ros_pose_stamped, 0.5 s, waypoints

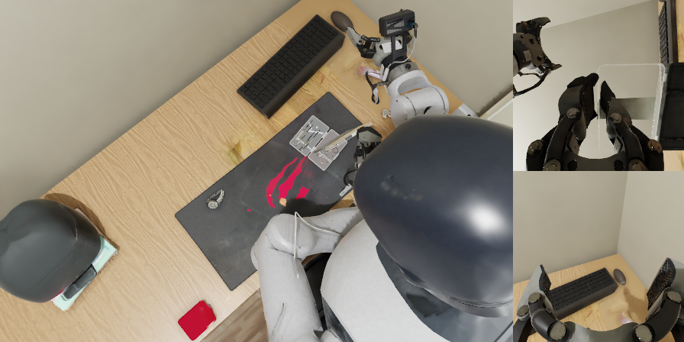R 450 -391 351, 93 -37 -4, -37 -93 0, 121. L 288 -269 166, 76 -62 19, 29 7 -95, 2. Camera 158 216 1197, 22 -19 -96, -66 -76 0
right_pose: {position: {x: 0.4502, y: -0.3911, z: 0.3513}, orientation: {x: 0.707, y: -0.137, z: 0.681, w: 0.131}}
right_gripper: {position: 0.1206}
left_pose: {position: {x: 0.2883, y: -0.2694, z: 0.1655}, orientation: {x: -0.203, y: 0.603, z: -0.652, w: 0.413}}
left_gripper: {position: 0.0020}

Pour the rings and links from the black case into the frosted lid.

right_pose: {position: {x: 0.4501, y: -0.3908, z: 0.3516}, orientation: {x: 0.710, y: -0.133, z: 0.679, w: 0.129}}
left_pose: {position: {x: 0.2759, y: -0.2713, z: 0.1635}, orientation: {x: -0.168, y: 0.592, z: -0.657, w: 0.435}}
left_gripper: {position: 0.0000}
